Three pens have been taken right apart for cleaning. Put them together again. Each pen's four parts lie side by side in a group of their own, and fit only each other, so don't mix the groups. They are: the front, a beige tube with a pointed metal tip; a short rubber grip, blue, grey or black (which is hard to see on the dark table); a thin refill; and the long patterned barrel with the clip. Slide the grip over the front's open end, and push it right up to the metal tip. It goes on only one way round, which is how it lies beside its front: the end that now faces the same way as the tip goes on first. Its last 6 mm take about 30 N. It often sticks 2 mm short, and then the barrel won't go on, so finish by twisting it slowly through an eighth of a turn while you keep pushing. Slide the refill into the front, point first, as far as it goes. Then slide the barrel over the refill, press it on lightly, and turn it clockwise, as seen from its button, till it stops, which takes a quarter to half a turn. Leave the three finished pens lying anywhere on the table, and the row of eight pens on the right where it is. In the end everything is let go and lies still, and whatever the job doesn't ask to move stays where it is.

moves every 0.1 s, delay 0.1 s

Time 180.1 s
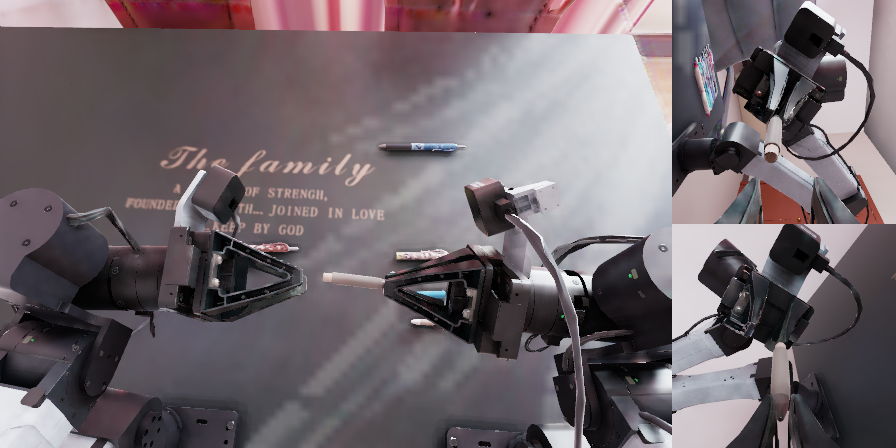C565 R510584273401500511507579561009 L492582274600501499501400492026

R518505533509512499491 L497518511507492510500
R519506534509513499491 L496521511507492511500
R518505533509513498491 L496520510506493512500
R519505536510515498491 L496522508506493513500
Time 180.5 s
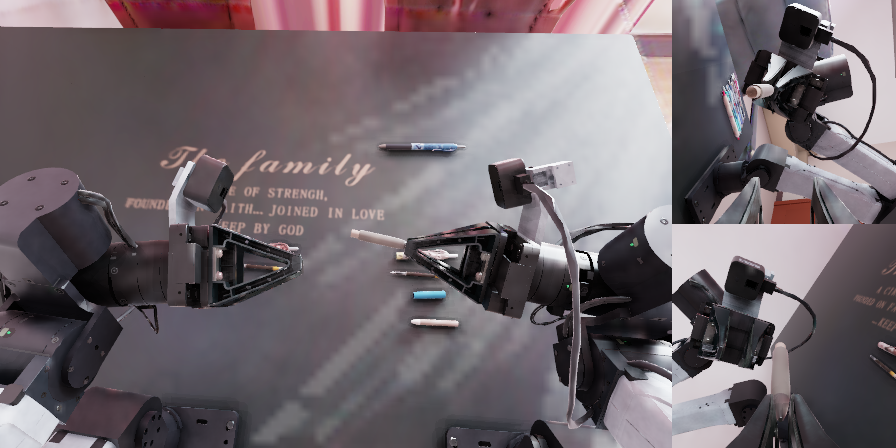C565 R517589285403501525515582556009 L491585279599509509511403477026

R520504539511516497491 L495523507506494515500
R520503539511516497491 L495522506505495514500
R521501541512518496491 L495522505506497516500
R522501543513519496491 L495523504505498517500
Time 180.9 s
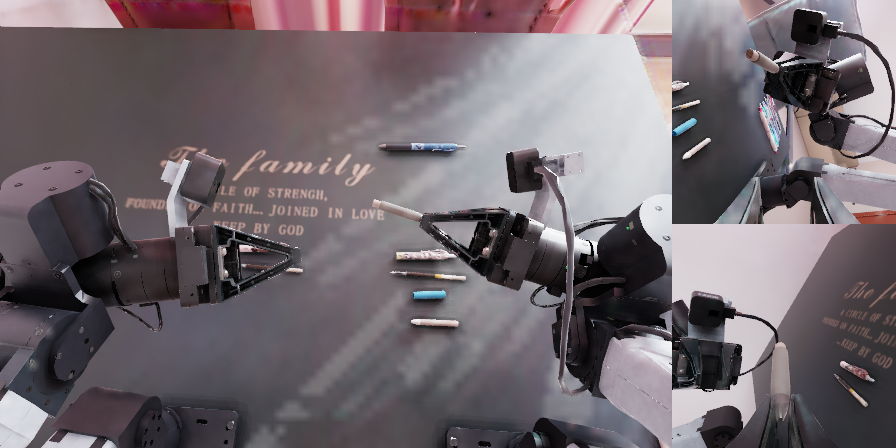C565 R522594295407502537522583552009 L489589283596519518524409466026

R522501541512518496491 L496520503505499516500
R520500538512517496491 L496522502506501518500
R519496534512516495491 L495524501507502521500
R514493525511512495491 L495524501508504523500
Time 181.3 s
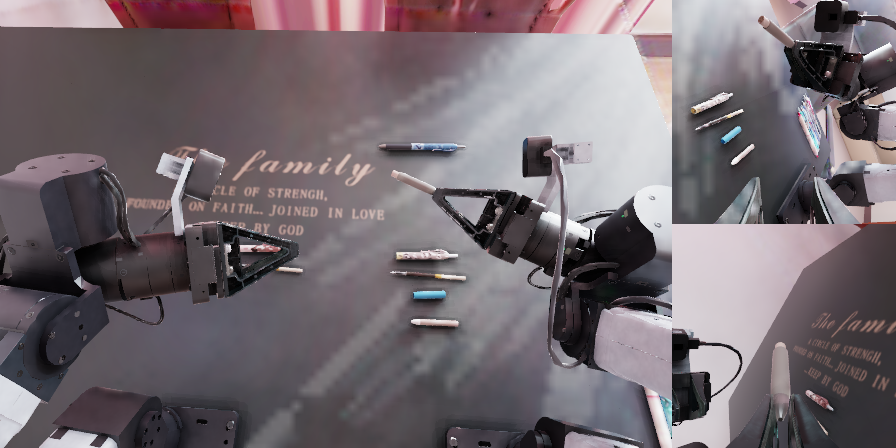C565 R527598305413503550531582549009 L487593286592532524540419458026

R510492517510509496491 L494525500508505525500
R506493511509506497491 L493526499507507525500
R504494508508504497491 L493526498507508526500
R504494507507504497491 L493526498506510526500
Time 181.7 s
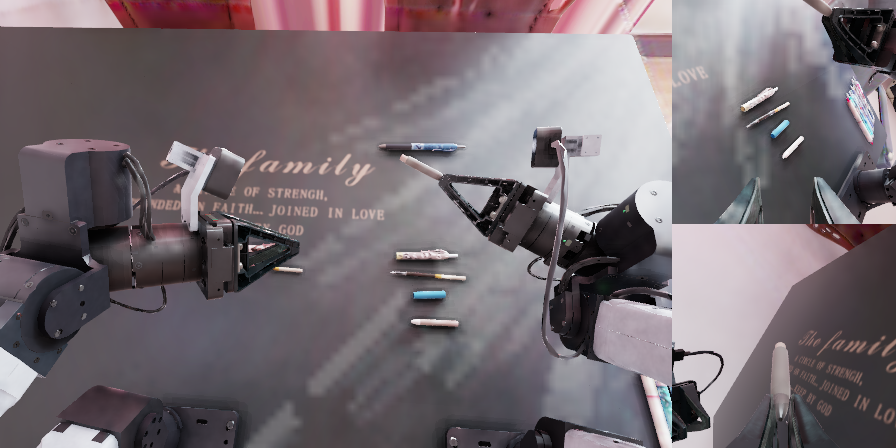C565 R529598309417502555535579550009 L486599290583549526555435447026

R503494506507503497491 L493525497505511526500
R503494505506503498491 L492525496504512526500
R502495504505502498491 L491524495504513526500
R501497502 L491524494503515525500
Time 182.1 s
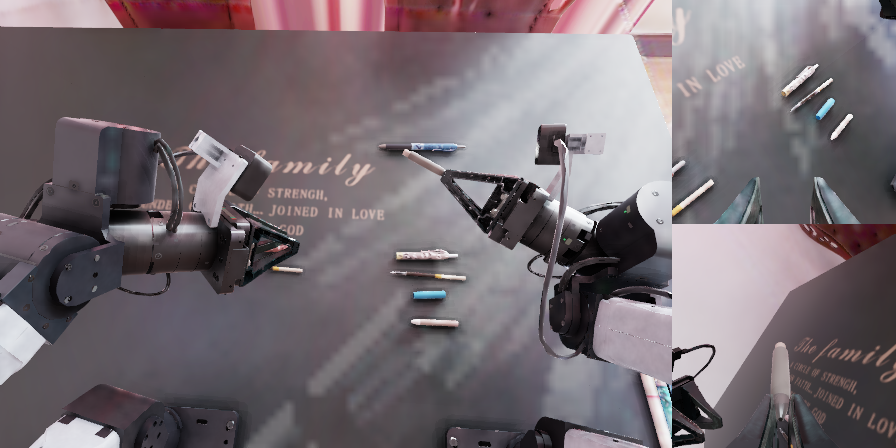C565 R530597310418501557538576552009 L485604292572565525562456435026

L490523494503516525500
L490523493502517525500
L491522492501517525500
L491522491500518524500
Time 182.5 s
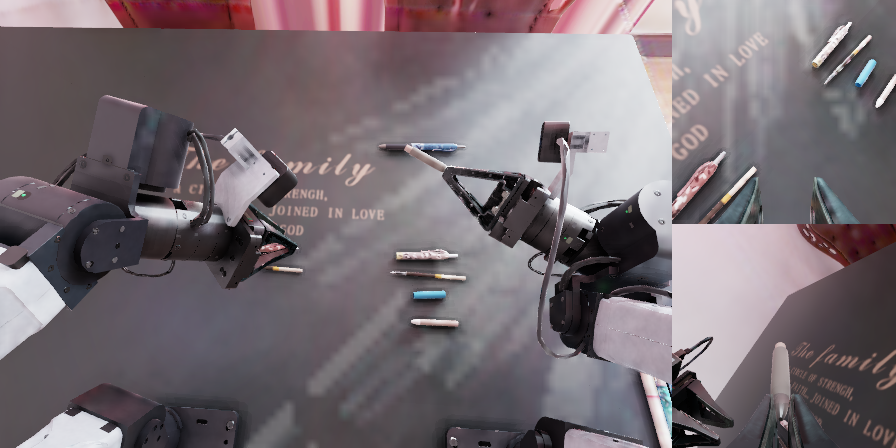C565 R530596310419501558539575554009 L483609294559578522559477423026

L490521491499518524500
L489521491498519524500
L489520490498520523500
L489520490497520523500
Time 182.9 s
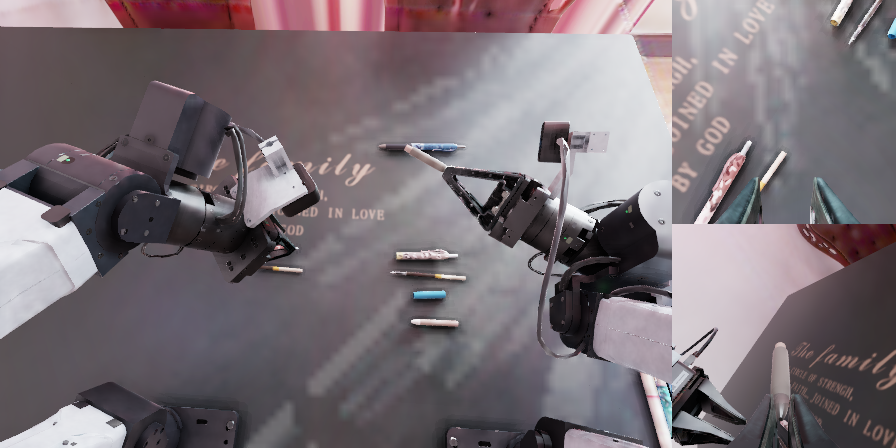C565 R530596310419501558539575554009 L482614296545588518548493413026

L488519489496521523500
L488519488495521523500
L488519488494522523500
L488519486493522522500
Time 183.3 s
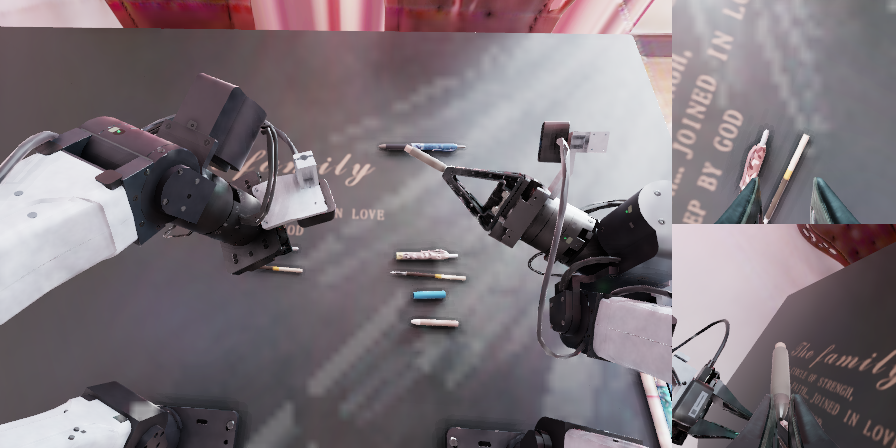C565 R530596310419501558539575554009 L481618298530594514530504405026

L488518486493522522500
L487517486492522521500
L487515485492520520500
L488513485491517517500
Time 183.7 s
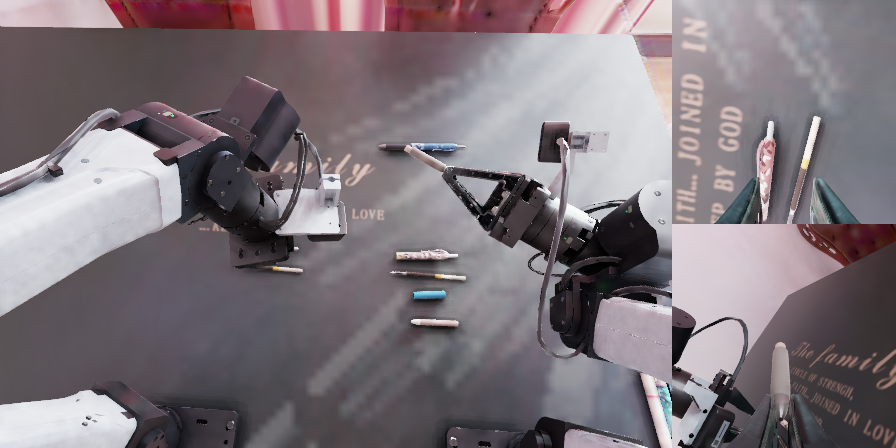C565 R530596310419501558539575554009 L480623299517598510511508401026

L489512483491512514500
L490511483491509511500
L490511483491507510500
L491511483491506509500
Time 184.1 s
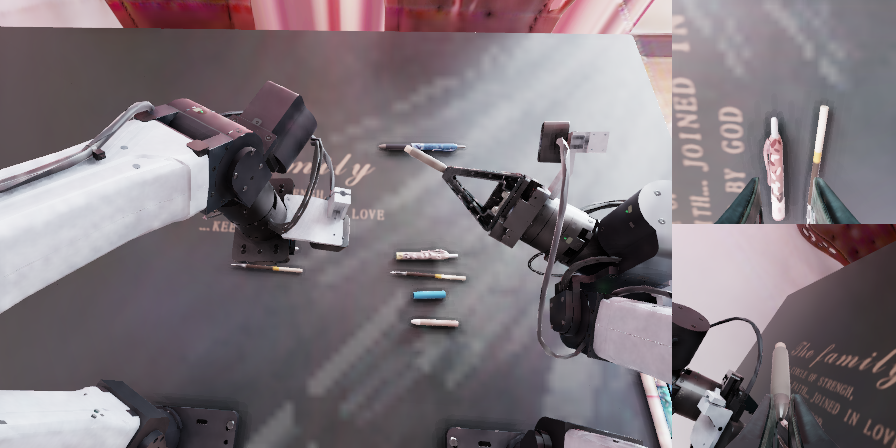C565 R530596310419501558539575553009 L478626300507599508496509400026

L492509482491504508500
L494506482492503506500
L494505482492502505500
L494505482492501505500
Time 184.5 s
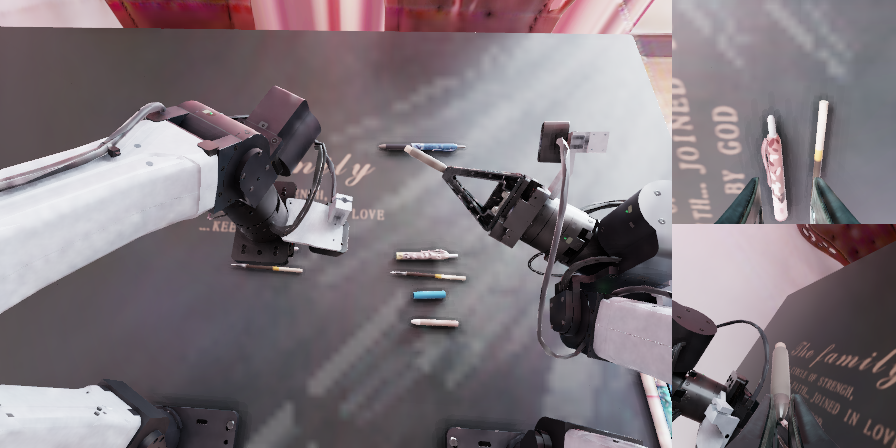C565 R530596310419501558539575553009 L478627300504600508492508401026

L494505481491501505500
L493505481491500505500
L494504483492500505500
L494503485493500504500
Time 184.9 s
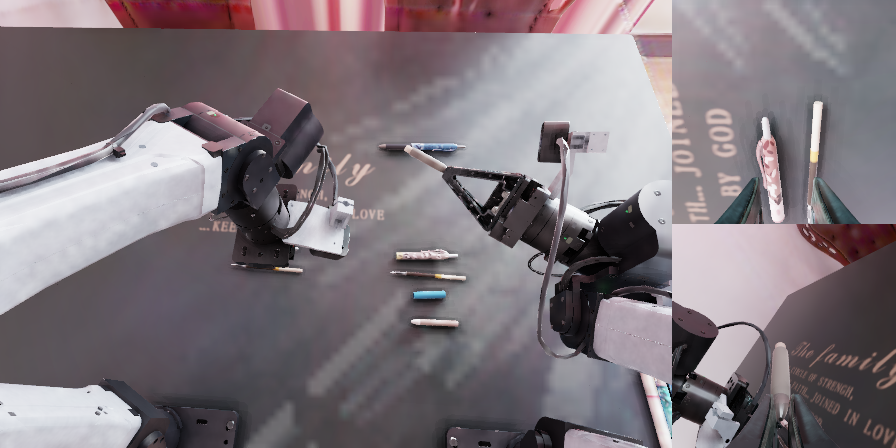C565 R530596310419501558539575553009 L478628300503600507491507401026

L495501489495499503500
L497500494497499501500
L498500497
hold
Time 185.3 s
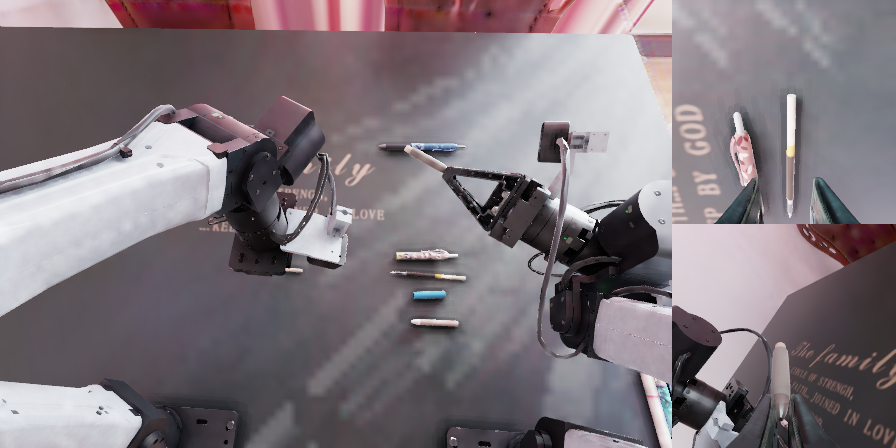C565 R530596310419501558539575553009 L476629296500600501490501400026

hold
hold
L501501500
L502501500500500500500
L502501500
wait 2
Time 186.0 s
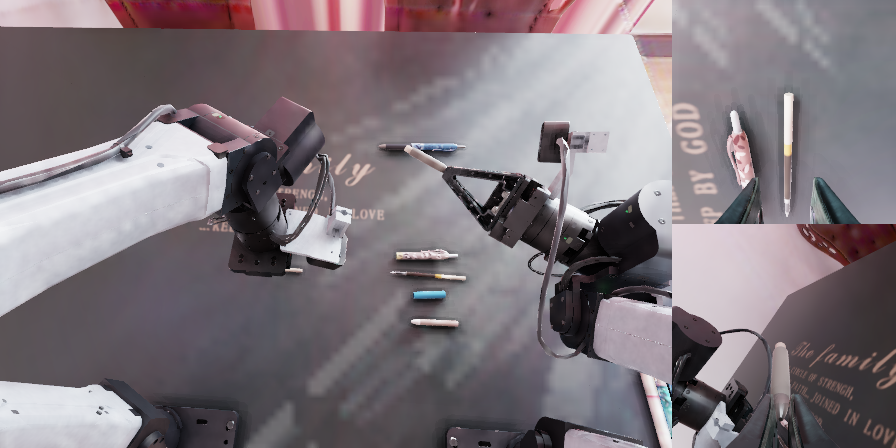C565 R530596310419501558539575553009 L476629296499600500491500400026

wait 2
L502506500
L502511500
L502517500
L500521498
L500519498
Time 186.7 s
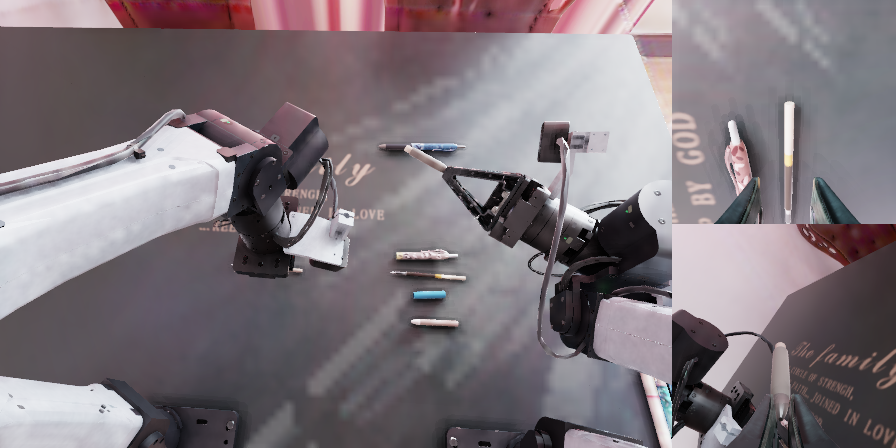C565 R530596310419501558539575553009 L477632296499600500491500400026

L501517500
L502514502
L501514501
L500512500
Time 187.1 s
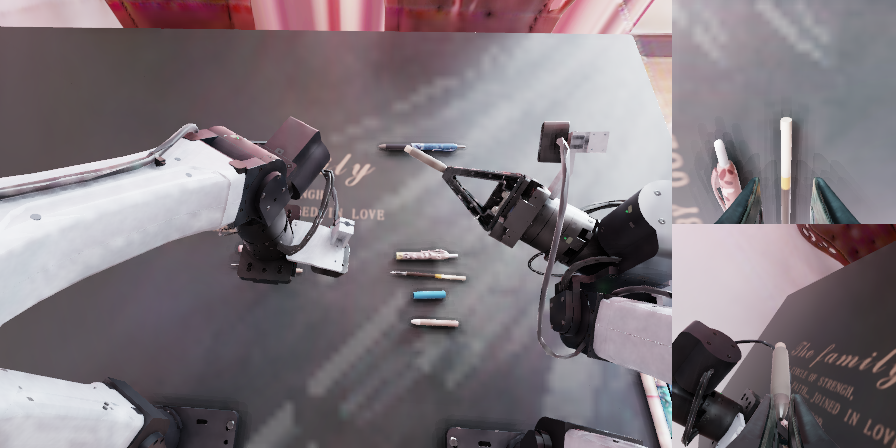C565 R530596310419501558539575553009 L477636295499600500491500400026

L500512499
L500512499
L499512499
L499510499
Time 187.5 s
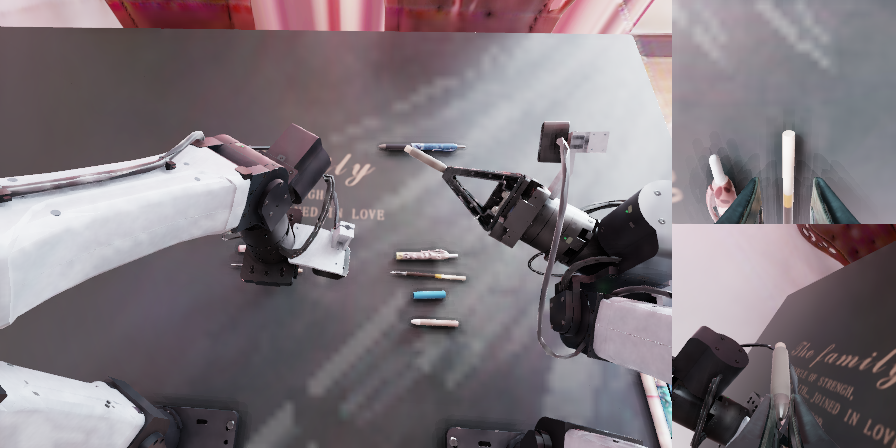C565 R530596310419501558539575553009 L477639295499600500491500400026

L499507499
L499504499
L499504499
L498504498
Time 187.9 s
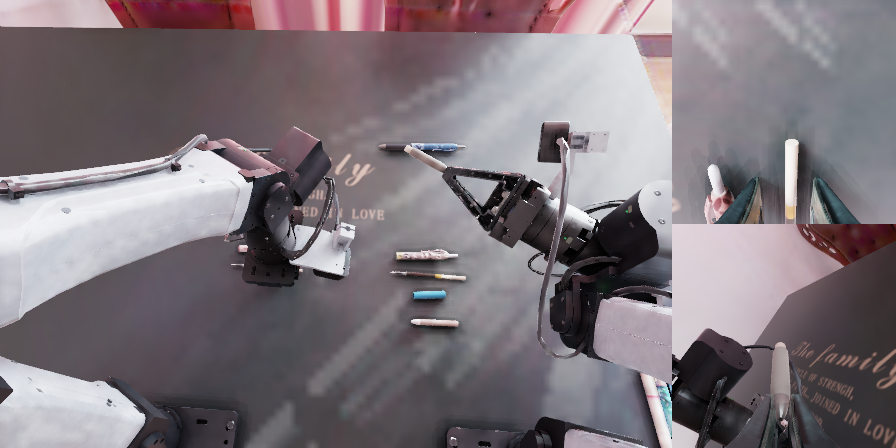C565 R530596310419501558539575553009 L477640296500600501491501400026

L498503498
L499502499
L498502498
L498502498
L498502498
L498502497
L498502497
L498502497
L498502497499501500474
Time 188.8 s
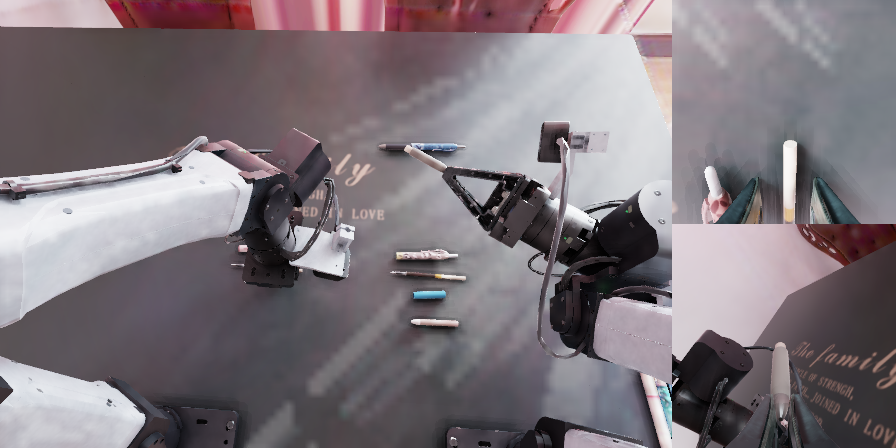C565 R530596310419501558539575553009 L477640296500600501491501400026

L498502497499501500474
L498502499499501501490
L498502499
L498502499
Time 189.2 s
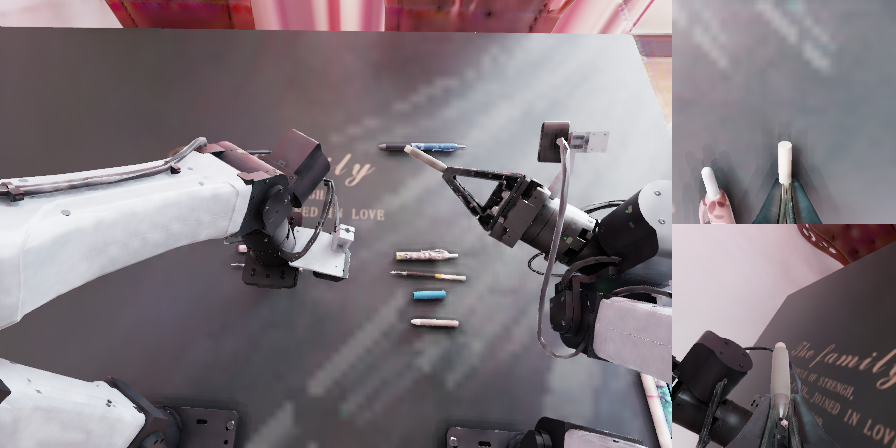C565 R530596310419501558539575553009 L477640295500600501491501400003

L498502499
L498495499
L498488499
L499482501501498499497
L500476503502495498497
L503471508506488495497
L506468512510482492497
L507468516511478490497
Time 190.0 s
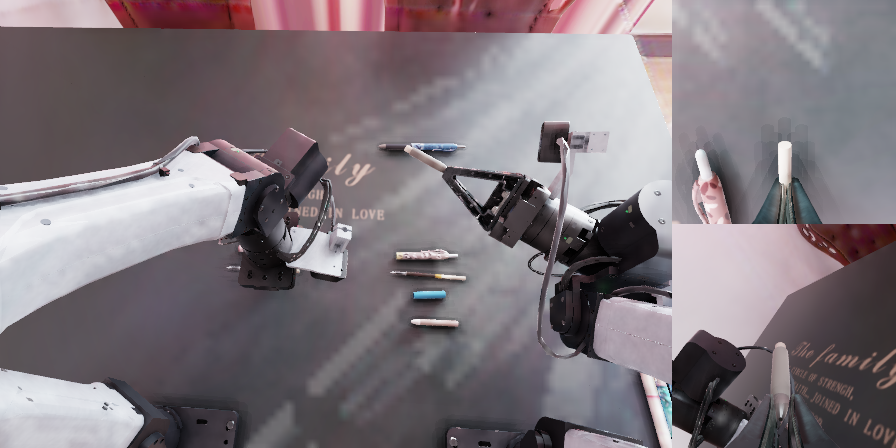C565 R530596310419501558539575553009 L477638294500600501495501400003

L507470517511476488497
L506475517510474487497
L506477517510474487497
L508477519511474486497
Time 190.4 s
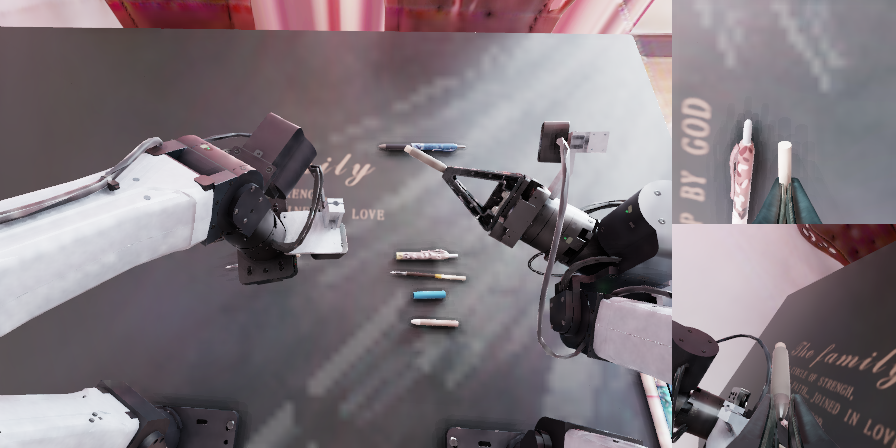C565 R530596310419501558539575553009 L477632297507599510517509402003

L510475521511474485497
L510475522511474483497
L510474523511474482497
L510475524511475481497
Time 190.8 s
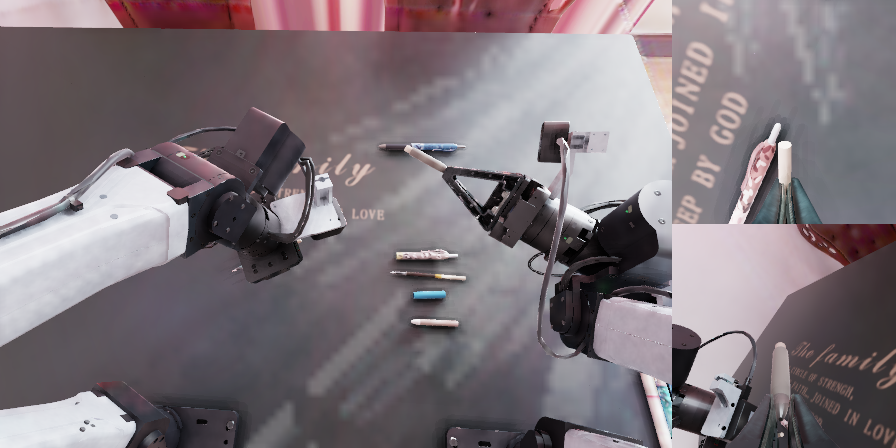C565 R530596310419501558539575553009 L479628300515597520541512409003

L510474525511475481497
L511473525511476480497
L511472526511476480497
L511472526511476479497
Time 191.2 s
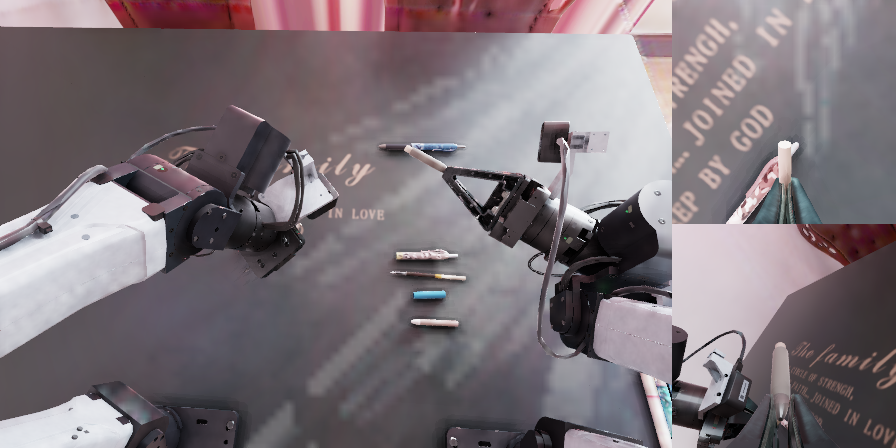C565 R530596310419501558539575553009 L480625303522593529561510422003

L511471527510476478497
L511471527510477477497
L511469528510477476497
L512468528510478476497
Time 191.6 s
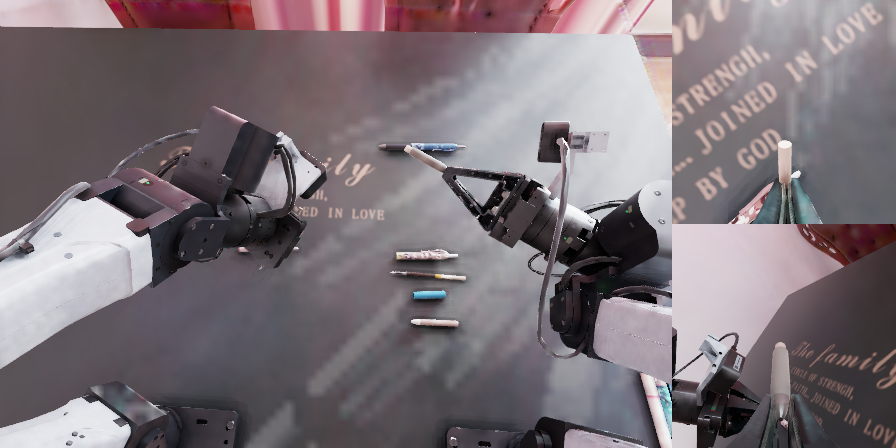C565 R530596310419501558539575553009 L482623307529587539578501437003

L512467528510478475497
L512467529510479474497
L511466529510479474497
L511465529510480473497
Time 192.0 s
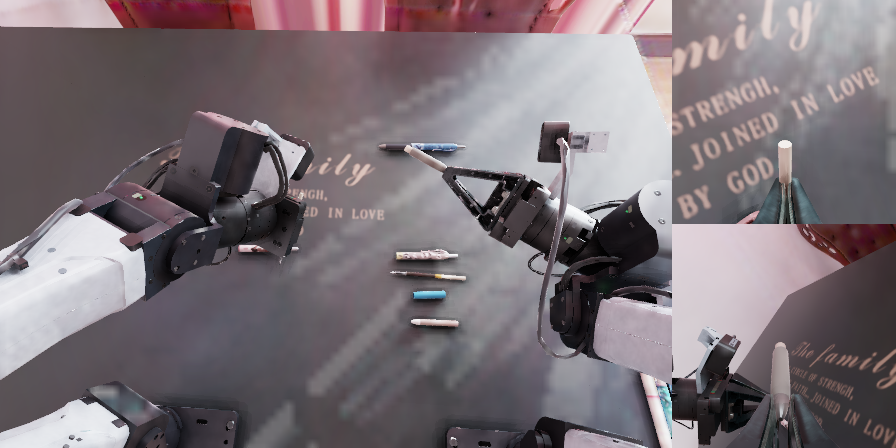C565 R530596310419501558539575553009 L484620311536580547588487454003

L512463529511480473497
L512462529510481472497
L511461529510482471497
L511460529510483471497
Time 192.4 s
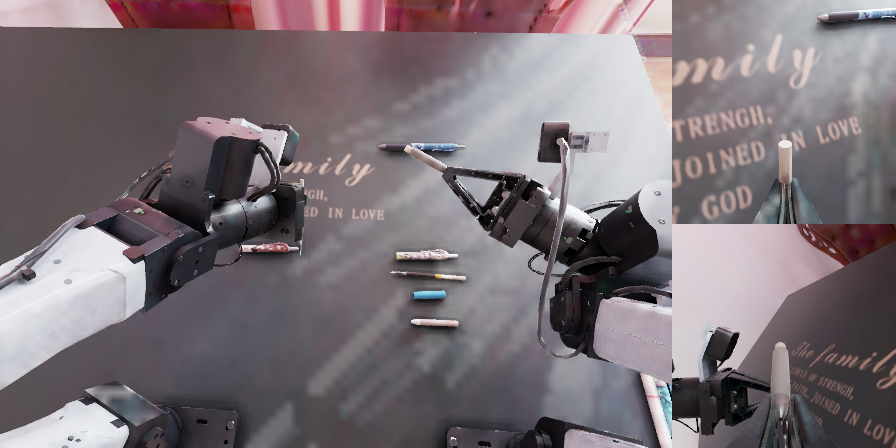C565 R530596310419501558539575553009 L486618315542572556591469471003

L511460529510483470497
L511460528510484470497
L511460528509485470497
L511461528508485470497
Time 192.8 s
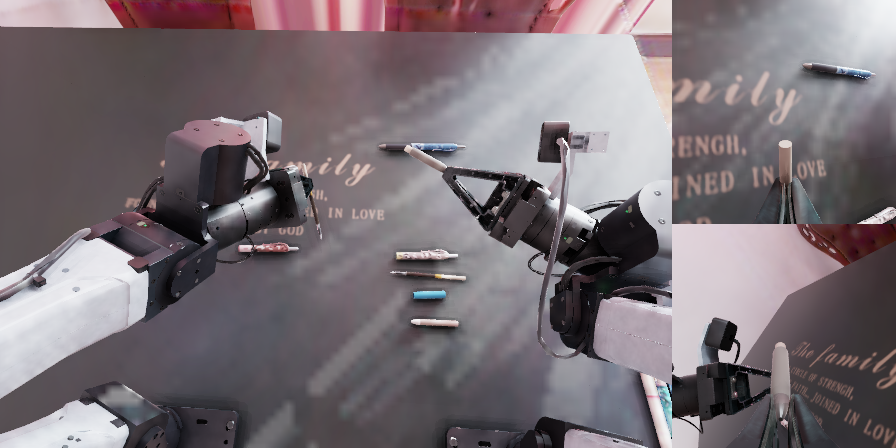C565 R530596310419501558539575553009 L488615319548560564585449484003

L510462528508486469497
L510462527508487469497
L510462525508488468497
L510460525508489468497
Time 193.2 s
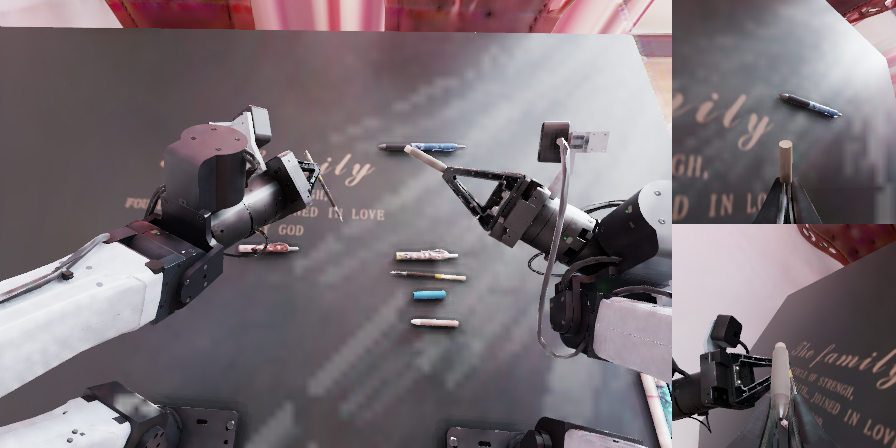C565 R530596310419501558539575553009 L491612323552549570571430496003

L510458525508489467497
L510457524508490467497
L510457522508491467497
L510458520508493467497
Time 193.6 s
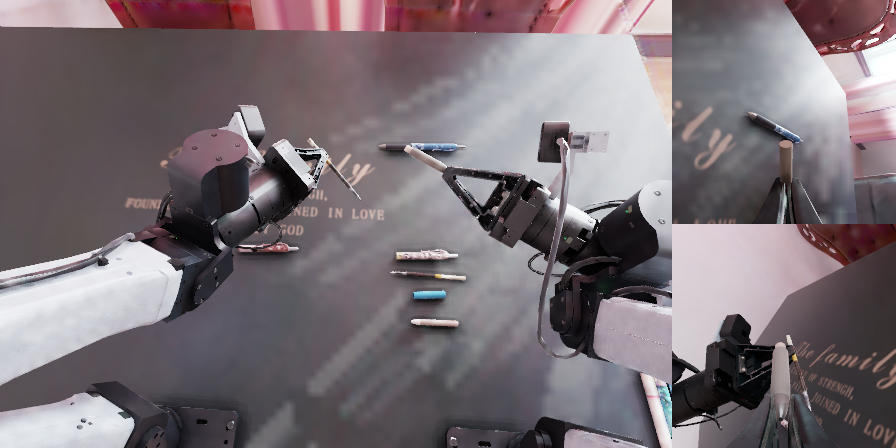C565 R530596310419501558539575553009 L493610328555536575551414504003

L510458519508493467497
L511458517508495467497
L511457514509496469497
L510458511509497473497
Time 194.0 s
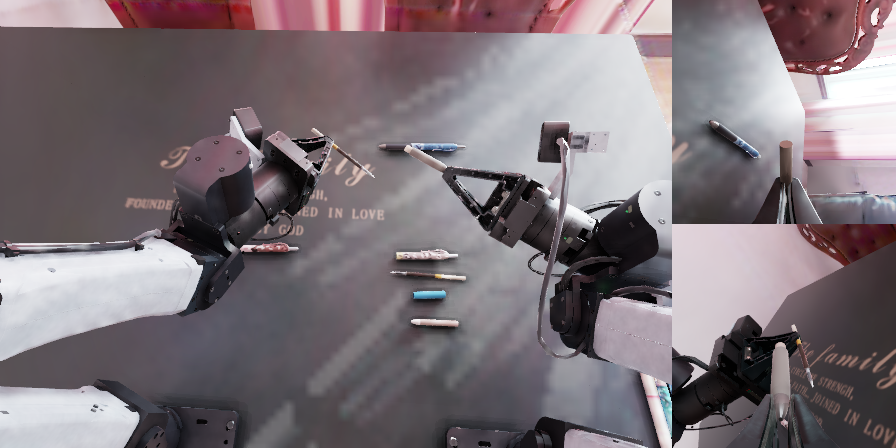C565 R530596310419501558539575553009 L495608331557525578530405508003

L510460508509497478497
L509463506509498483497
L510466505509498485497
L507470505508497488497
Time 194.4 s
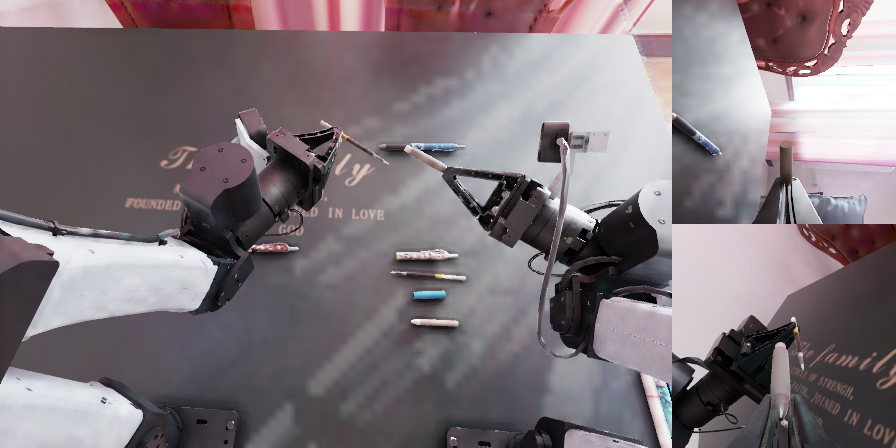C565 R530596310419501558539575553009 L499604332560513579510401508003

L504472506508497491497
L501473506508497493497
L500474507508497494497
L500475507508497495497
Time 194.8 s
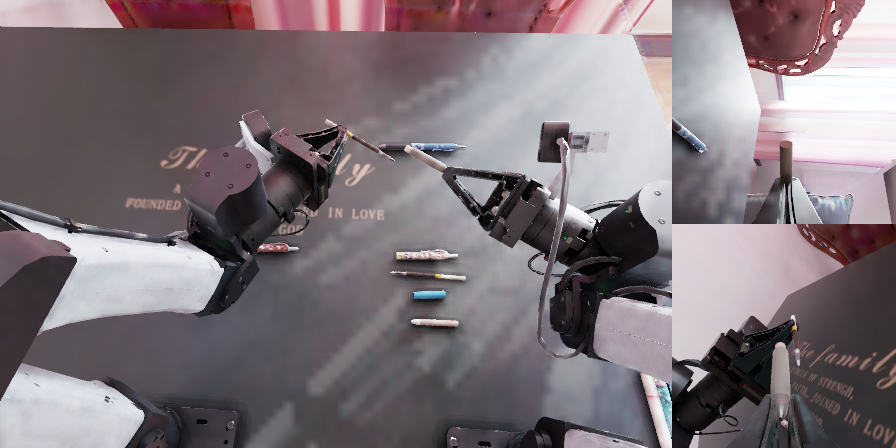C565 R530596310419501558539575553009 L500603332560510579505400508003

L500476506508498495497
L501478506507498496497
L502482505506499497497
L502487504504499498497
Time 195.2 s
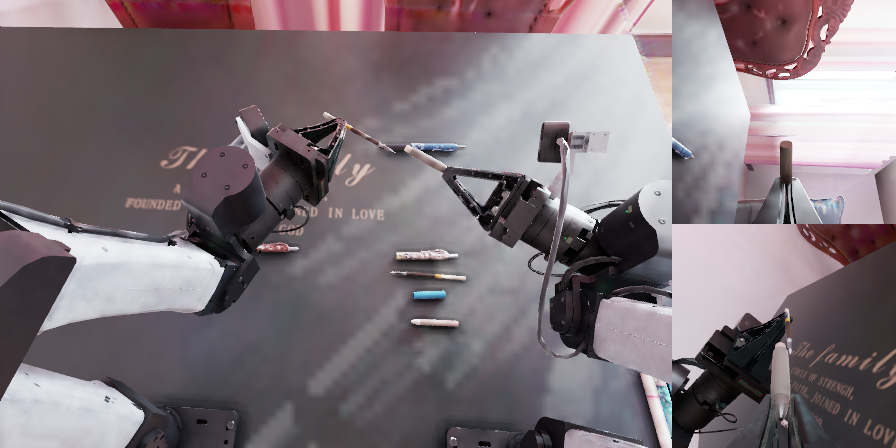C565 R530596310419501558539575553009 L500600333559505581502400504003

L501493502
hold
hold
hold
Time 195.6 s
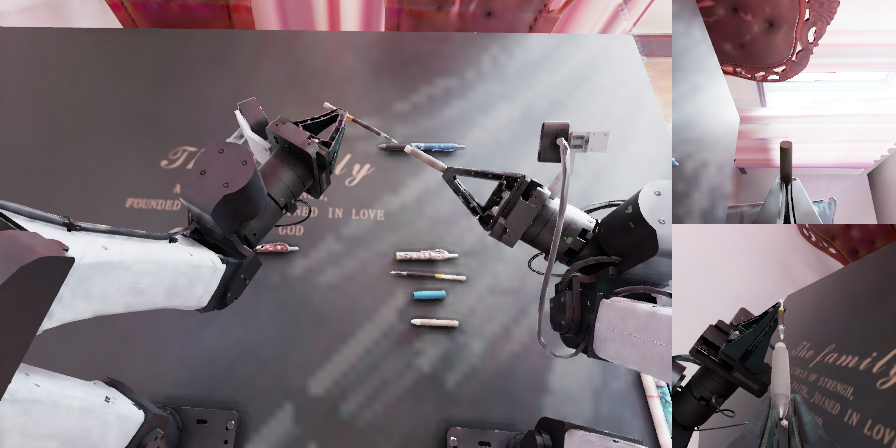C565 R530596310419501558539575553009 L500597334558501581501400501003

L503500498500501500497
L506500496500502500497
L508500495500503500497
L506500497
L505500497
L506500496
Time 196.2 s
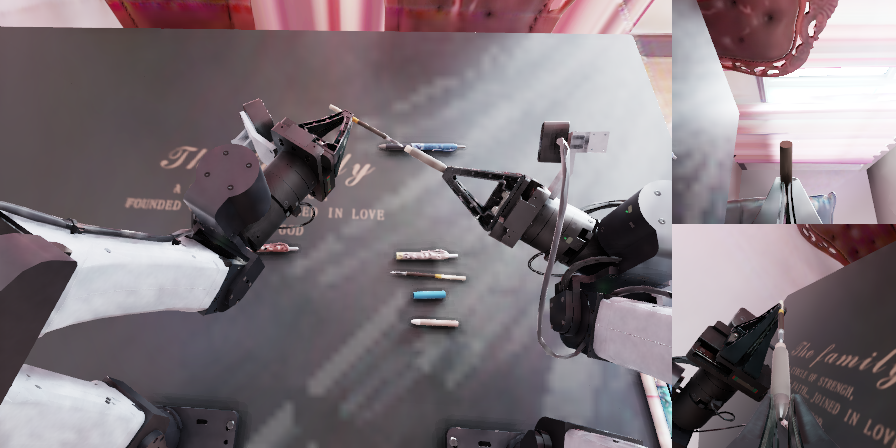C565 R530596310419501558539575553009 L502597333560501580501400501003

L505501496
L502501498
hold
hold
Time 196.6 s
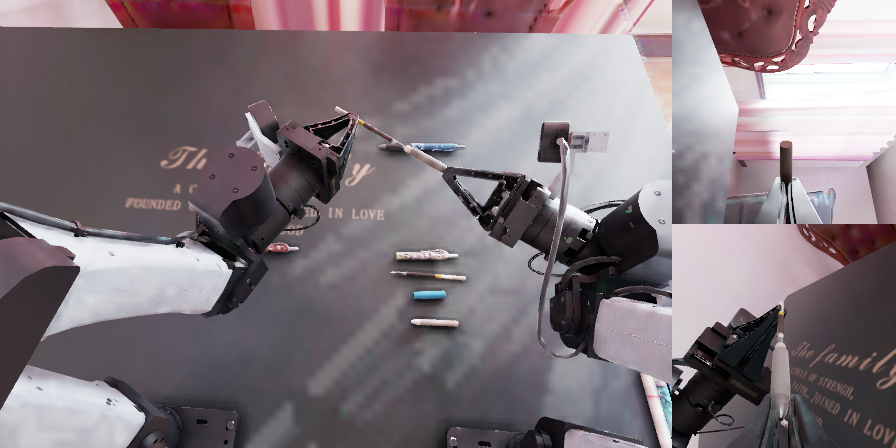C565 R530596310419501558539575553009 L504597332561501580501400501003

hold
L500501499
L501501498
L503501497
L504501497
L504501496
L504501496
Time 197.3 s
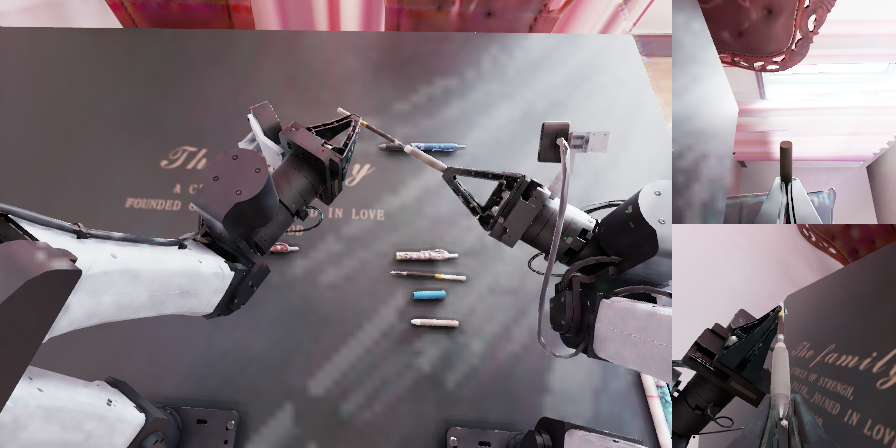C565 R530596310419501558539575553009 L505597331560501580501400501003

L505501495
L506501494
L508501492
L510501491
